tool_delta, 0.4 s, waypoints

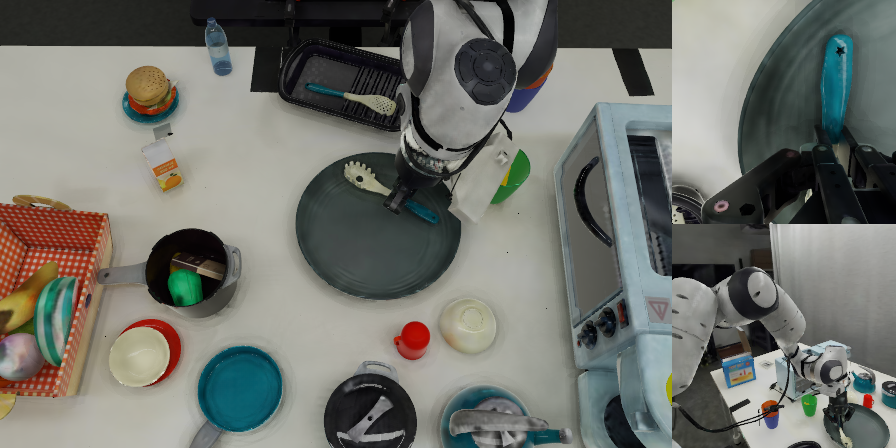R 101 803 450, -16 98 11, -52 1 -85, 13. Camera 826, 0 89 45, 100 0 0

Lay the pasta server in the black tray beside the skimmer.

R481493445500499500488
